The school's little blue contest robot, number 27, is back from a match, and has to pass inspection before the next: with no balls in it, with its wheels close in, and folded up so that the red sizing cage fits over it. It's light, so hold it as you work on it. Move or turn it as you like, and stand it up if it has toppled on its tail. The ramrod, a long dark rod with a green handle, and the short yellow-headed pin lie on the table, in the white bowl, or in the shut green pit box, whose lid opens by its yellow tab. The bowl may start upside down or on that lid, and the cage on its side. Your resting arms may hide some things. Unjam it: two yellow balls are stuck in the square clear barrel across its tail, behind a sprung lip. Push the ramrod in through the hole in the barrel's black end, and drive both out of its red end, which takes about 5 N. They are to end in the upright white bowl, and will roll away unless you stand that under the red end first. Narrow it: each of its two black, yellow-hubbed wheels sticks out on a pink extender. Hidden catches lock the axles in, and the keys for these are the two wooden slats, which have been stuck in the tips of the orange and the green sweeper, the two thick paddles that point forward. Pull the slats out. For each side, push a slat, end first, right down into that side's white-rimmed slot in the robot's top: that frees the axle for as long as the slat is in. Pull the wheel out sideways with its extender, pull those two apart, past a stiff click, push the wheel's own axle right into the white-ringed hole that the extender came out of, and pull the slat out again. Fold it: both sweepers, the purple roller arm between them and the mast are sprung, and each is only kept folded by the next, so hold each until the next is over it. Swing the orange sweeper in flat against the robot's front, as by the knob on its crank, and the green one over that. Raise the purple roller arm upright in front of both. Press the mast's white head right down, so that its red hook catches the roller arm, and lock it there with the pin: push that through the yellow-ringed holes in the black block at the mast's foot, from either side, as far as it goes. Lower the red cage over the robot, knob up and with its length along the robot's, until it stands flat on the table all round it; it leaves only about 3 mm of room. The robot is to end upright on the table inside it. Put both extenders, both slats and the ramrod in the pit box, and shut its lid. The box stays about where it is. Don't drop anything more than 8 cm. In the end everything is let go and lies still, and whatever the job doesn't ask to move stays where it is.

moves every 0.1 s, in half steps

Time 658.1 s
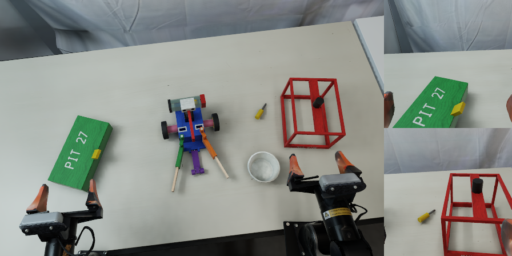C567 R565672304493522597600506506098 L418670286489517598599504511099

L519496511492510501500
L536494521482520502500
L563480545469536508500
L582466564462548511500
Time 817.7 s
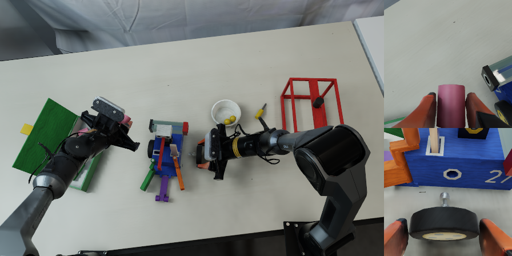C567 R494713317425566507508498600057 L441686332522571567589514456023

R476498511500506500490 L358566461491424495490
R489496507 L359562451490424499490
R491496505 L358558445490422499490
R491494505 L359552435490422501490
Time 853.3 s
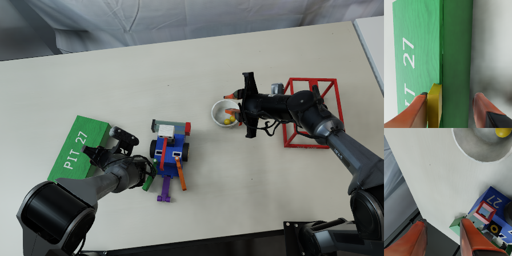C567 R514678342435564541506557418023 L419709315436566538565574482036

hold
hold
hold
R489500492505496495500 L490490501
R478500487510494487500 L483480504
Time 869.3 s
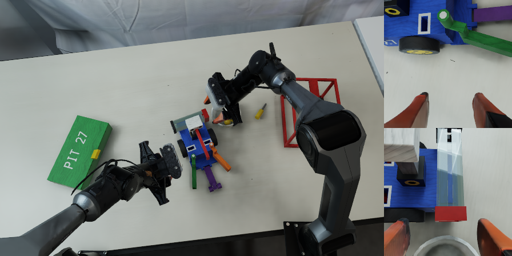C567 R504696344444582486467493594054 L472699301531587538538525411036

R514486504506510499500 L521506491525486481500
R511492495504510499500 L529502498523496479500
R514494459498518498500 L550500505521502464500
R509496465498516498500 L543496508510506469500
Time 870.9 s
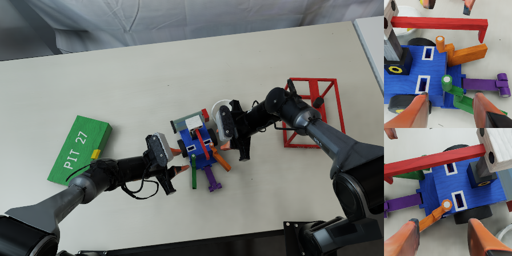C567 R510692321445583494489500599037 L484695307574560532540500408036

R496500501 L505498505
R498500502 L503498504
L502498502
hold
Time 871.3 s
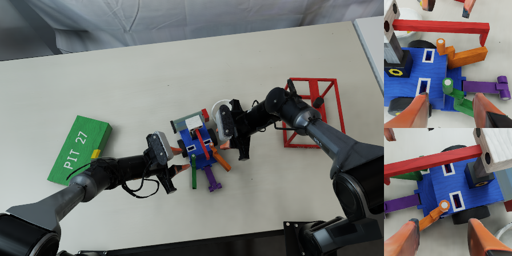C567 R510692321445583495490499599037 L485695308574559532540499408036

hold
hold
R490514499
R480526497
R470542496
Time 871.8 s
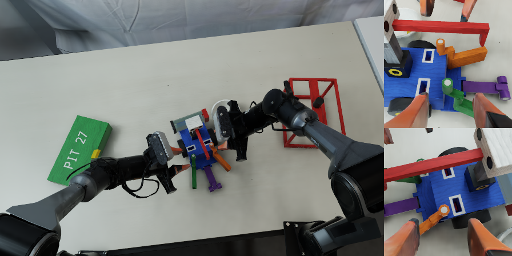C567 R508694321444583496490499600037 L485695308574559532540499408036

R464552495498502498500
R468546496
R476536497
R488522498
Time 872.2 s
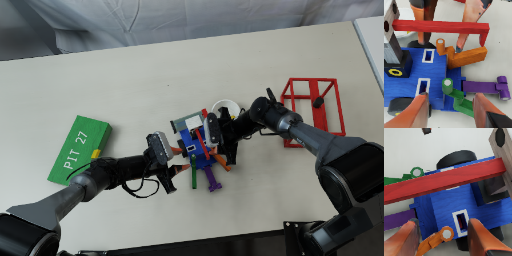C567 R502700320445583495491500600037 L485695308574559532540499408036

R496512499
R500508500
R500506498
R500506498
R502506498
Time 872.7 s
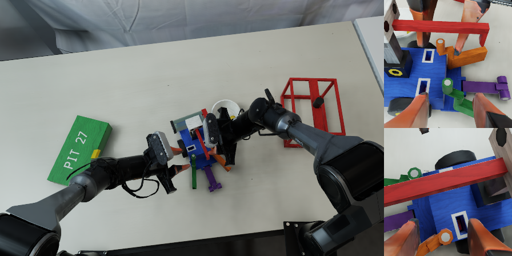C567 R502701320445583496491499600037 L485695308574559532540499408036

R502506498
hold
hold
hold
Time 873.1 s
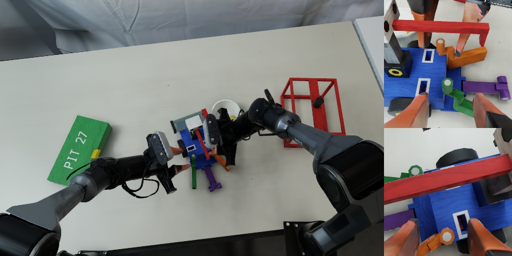C567 R502702320445584495491500600037 L485695308574559532540499408036

R500500500500500500495
R500500500500500500495
R500500500500500500492
R500500502500500500492
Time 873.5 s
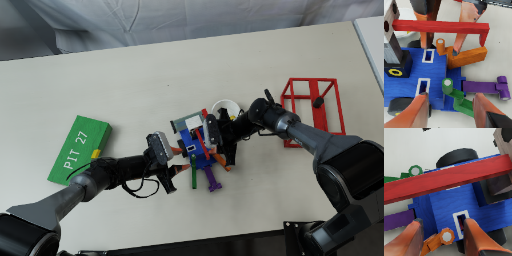C567 R502702320445584495491500600028 L485695308574559532540499408036

R500500500500500500492
R500500500500500500492
R500498500500500500492
R500498500500500500492
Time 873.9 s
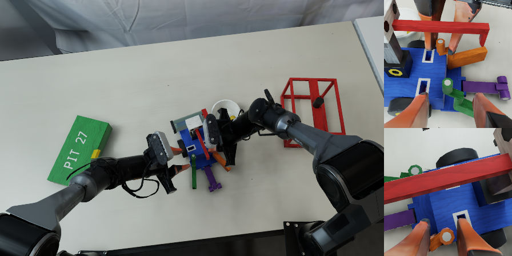C567 R502702320445584496491499600016 L485695308574559532540499408036

R500498500500500500493
R498498498500498502494
R498498498498498502495
R498498498500498500495
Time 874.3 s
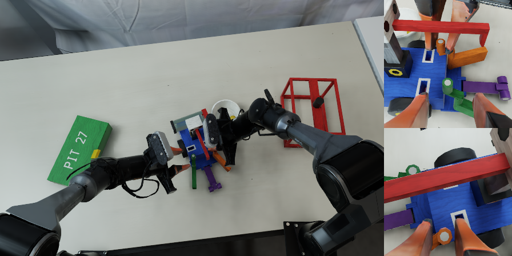C567 R502702320445584496491499600013 L485695308574559532540499408036

R498498498500498500495
R498500498498498502506
R500500498
hold
